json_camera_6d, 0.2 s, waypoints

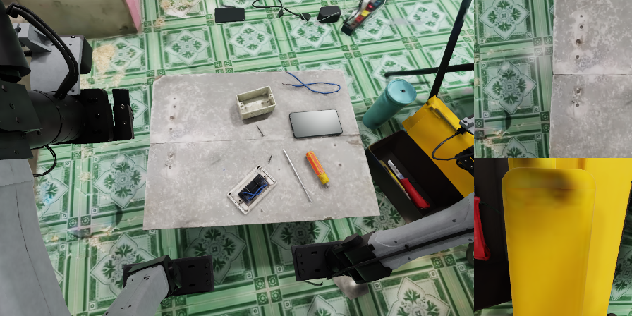R 669 -11 713, 29 15 95, 81 -56 -16, 98. L -219 -65 397, -9 -18 98, 99 -6 8, 97. Camera 668, 4 -29 -95
{"right": {"position": [0.669, -0.011, 0.713], "rotation": [-0.506, -0.816, 0.280, 0.813, -0.559, -0.162], "gripper": 0.098}, "left": {"position": [-0.219, -0.065, 0.397], "rotation": [-0.048, -0.982, -0.185, 0.995, -0.063, 0.077], "gripper": 0.097}}

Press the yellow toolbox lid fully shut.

{"right": {"position": [0.629, 0.014, 0.722], "rotation": [-0.501, -0.817, 0.286, 0.831, -0.546, -0.104], "gripper": 0.098}, "left": {"position": [-0.219, -0.065, 0.397], "rotation": [-0.048, -0.982, -0.185, 0.995, -0.063, 0.076], "gripper": 0.098}}
